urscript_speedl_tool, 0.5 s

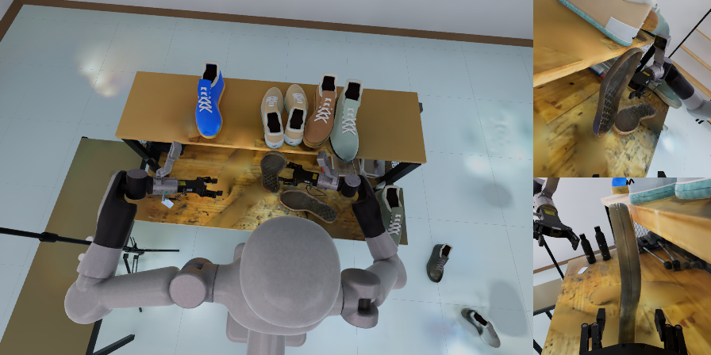R 83 917 355, -95 13 27, 30 25 92, 60. L -170 861 275, 89 45 12, 37 -53 -76, 69. Camera 1067, 1 94 34, 100 -2 0

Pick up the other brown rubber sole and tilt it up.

speedl(in_tool([-0.043, -0.032, -0.121, -0.12, -0.21, 0.01]), a=5) # right
rq_move(0) # right
speedl(in_tool([0.000, 0.000, 0.000, 0.00, 0.00, 0.00]), a=5) # left
rq_move(0) # left
